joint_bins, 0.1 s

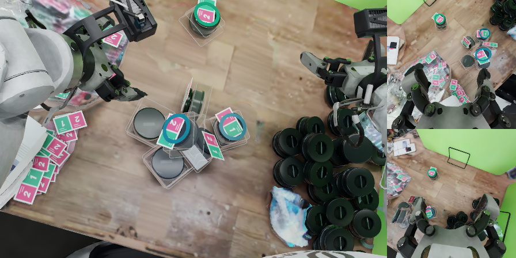R joints -89 -74 91 -126 -75 2 64, 458 -254 242, 81 9 -59, 12 -99 2, 120. L joints 70 -65 -73 -104 50 -40 -63, 438 108 204, 35 -63 -69, -89 -46 -3, 111. Camera 148 201 861, 25 -28 -92, -8 -96 27

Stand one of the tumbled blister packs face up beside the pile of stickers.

128 128 128 128 128 128 128 255 121 132 140 133 123 123 130 234
